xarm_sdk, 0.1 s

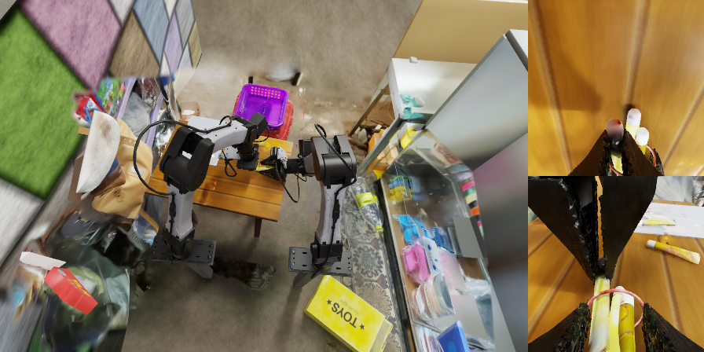R 333 -10 15, 0 97 -24, 100 -1 -1, 41. L 321 32 27, -1 -11 -99, 100 -6 0, 11. Camera -189 -34 949, 46 1 -89, 8 -100 2
right.set_servo_cartesian([332.6, -10.2, 15.1, -178.1, -75.9, 87.9])
right.set_gripper_position(367)
left.set_servo_cartesian([321.0, 32.4, 27.1, -179.9, 6.4, 86.5])
left.set_gripper_position(95)

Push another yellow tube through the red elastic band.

right.set_servo_cartesian([333.8, -10.5, 14.6, -179.4, -75.8, 88.9])
right.set_gripper_position(306)
left.set_servo_cartesian([324.4, 25.8, 22.2, -179.2, 6.4, 85.7])
left.set_gripper_position(0)
